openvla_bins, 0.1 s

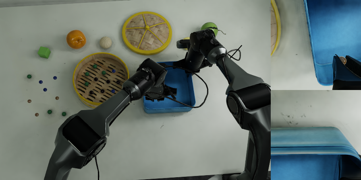R 214 -66 909, 2 43 90, 100 -5 0, 3. L 75 28 836, 13 36 92, 99 4 -15, 13. Camera 855, -1 -35 -94

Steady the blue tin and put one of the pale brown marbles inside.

128 128 128 128 128 128 0 129 129 131 128 128 128 18
